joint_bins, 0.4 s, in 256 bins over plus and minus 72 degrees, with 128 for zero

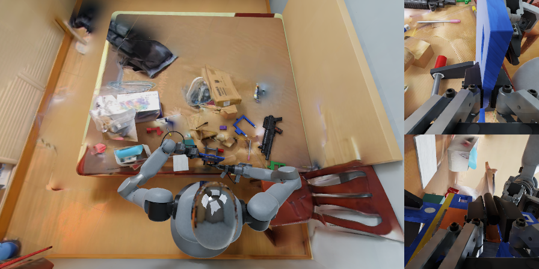R joints -16 45 -89 77 -62 -2 61, 269 -6 156, 10 99 -1, -18 2 98, 15. L joints 52 -47 5 -97 -14 0 64, 324 33 185, -9 -86 -50, -99 10 -1, 8. Camera 68 44 1454, 32 2 -95, 8 -100 1

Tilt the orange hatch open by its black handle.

128 128 128 128 125 123 128 0 128 128 128 128 128 128 128 0
